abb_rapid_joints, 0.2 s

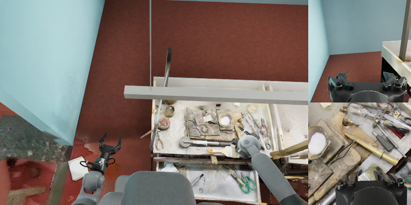R joints -15 -5 -37 108 146 -18 55, 398 -517 91, 29 -17 -94, -67 -74 -7, 41. L joints 98 -73 -34 -129 -12 18 2, 417 210 142, 95 -16 -28, -17 -98 -1, 89. Camera 41 -25 1294, 46 0 -89, 3 -100 1
T_ROB_R: MoveAbsJ [-15.5,-5.0,-36.6,108.4,145.8,-17.6,54.6], vmax, fine, tool0;
T_ROB_R: g_MoveTo 41.2;
T_ROB_L: MoveAbsJ [97.6,-73.0,-34.0,-129.0,-11.8,18.3,2.4], vmax, fine, tool0;
T_ROB_L: g_MoveTo 89.4;

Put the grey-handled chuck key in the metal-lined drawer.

T_ROB_R: MoveAbsJ [-17.5,-10.3,-39.5,103.6,129.6,-29.1,34.3], vmax, fine, tool0;
T_ROB_R: g_MoveTo 41.9;
